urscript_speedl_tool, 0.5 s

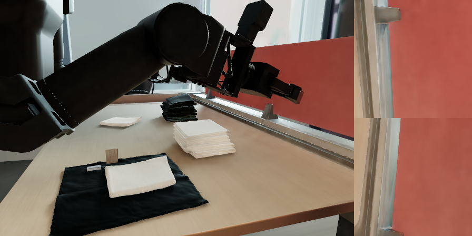R 230 64 513, 83 37 43, 45 3 -89, 66. L 113 68 940, 95 31 4, 5 -2 -100, 100. Camera 296, 0 22 98, 100 0 0

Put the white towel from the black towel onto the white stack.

speedl(in_tool([-0.058, -0.040, -0.097, 0.10, -0.32, 0.05]), a=5) # right
rq_move(146) # right
speedl(in_tool([-0.028, -0.017, -0.082, -0.18, -0.17, 0.04]), a=5) # left
rq_move(39) # left
